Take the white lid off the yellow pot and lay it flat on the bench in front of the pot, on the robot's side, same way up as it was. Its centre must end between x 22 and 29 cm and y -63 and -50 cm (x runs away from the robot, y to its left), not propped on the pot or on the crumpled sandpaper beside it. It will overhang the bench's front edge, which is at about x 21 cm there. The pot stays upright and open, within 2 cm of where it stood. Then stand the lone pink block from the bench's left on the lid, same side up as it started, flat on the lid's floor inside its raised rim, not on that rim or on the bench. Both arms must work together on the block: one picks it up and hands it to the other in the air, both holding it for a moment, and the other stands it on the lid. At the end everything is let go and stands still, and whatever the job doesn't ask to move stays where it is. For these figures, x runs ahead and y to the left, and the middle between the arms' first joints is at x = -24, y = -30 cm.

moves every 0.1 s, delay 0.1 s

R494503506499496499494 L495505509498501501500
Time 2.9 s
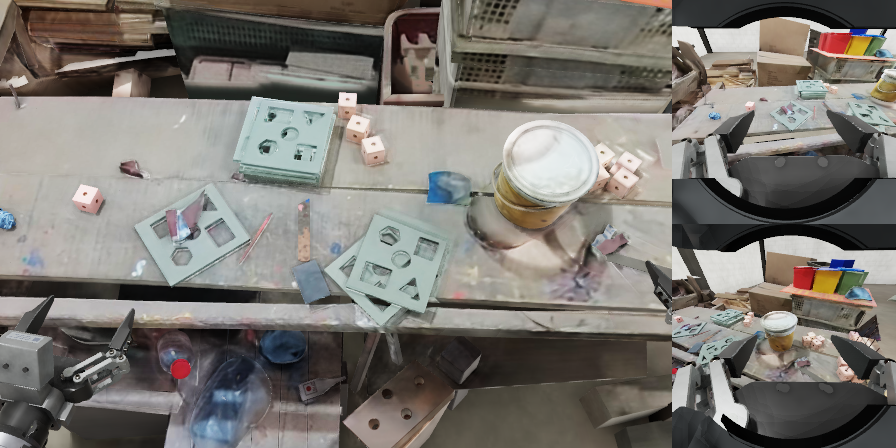C560 R600663339470523592595500531099e619678185 L432671327519527594598498481099e434681172

R488505512498492498494 L490510518497501501500
R480510522496486496482e553477530 L481519533494502502489e450484531
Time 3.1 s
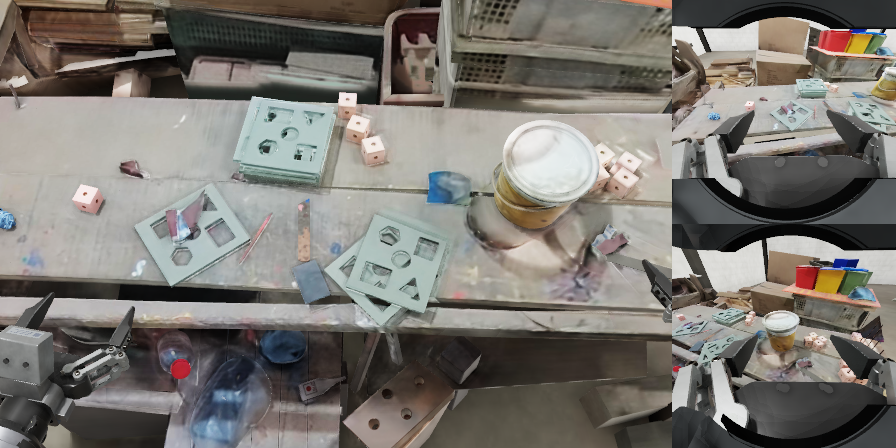C560 R598663340466524591594499535096e622677187 L431672329519529594598498480099e430681175

R474513529494482494485e568465544 L475528544491503503489e436474541
R471518535492479492474 L467533551490504505482
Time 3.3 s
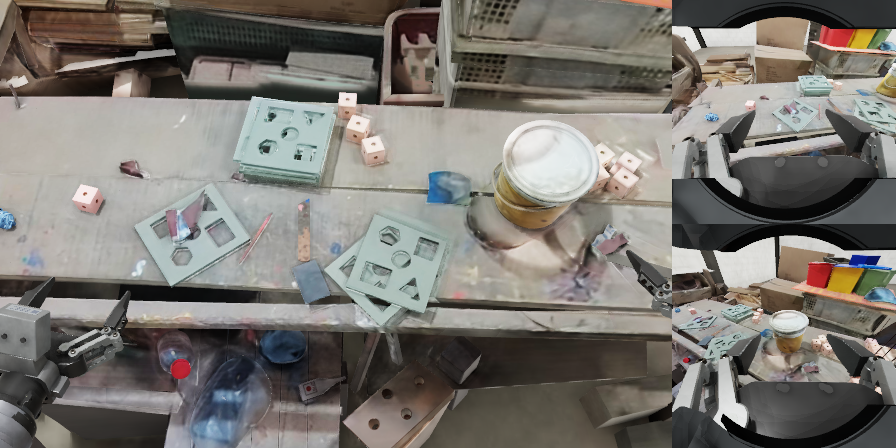C560 R591665346455529584588497548082e636671198 L427677338522535591597499477090e417677184

R468518537492477493482 L465535553489504504488
R469518538492477493473e555440579 L464535555489503504484e449460560
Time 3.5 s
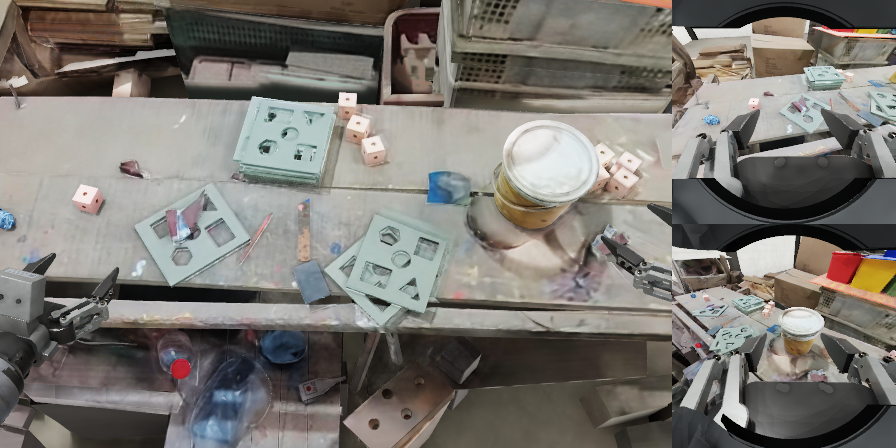C560 R585667351446534577580496559072e645664208 L422682346523540589597500474083e408672192

R470519539492477492482e544435584 L464534555489502504489e455454562
R474521536493479491475 L463535550489502504485
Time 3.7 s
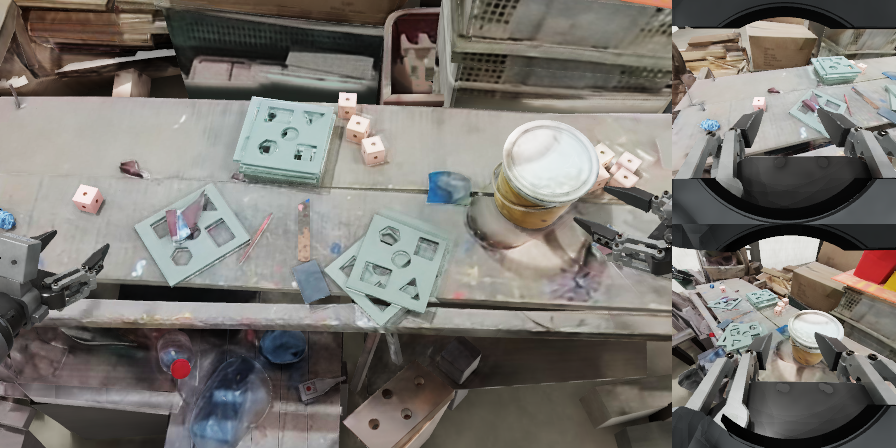C560 R576670360433542562566495575052e655652228 L415690360525549584596501471072e396663207

R476520534493481493484e494499577 L465532547491502504490
R481514528494485495485e487509562 L472523536493501503490
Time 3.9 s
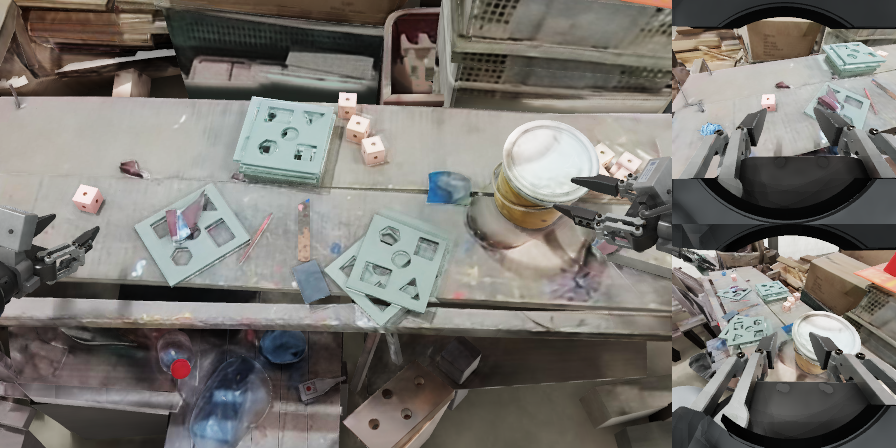C560 R571675365428548550555495584039e655649242 L409696369526555579595501468064e393659218

R486507522496490497492 L479515526495500501495e497491533
R495503512498496498495 L489508513e497491516
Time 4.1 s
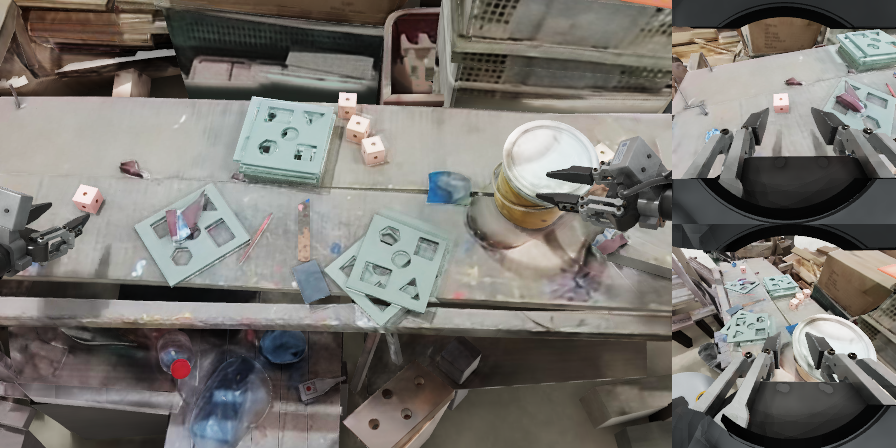C560 R567676369425551543547496588032e653650251 L405699374526558577595500467059e392658225

R499501505 L493503503
hold
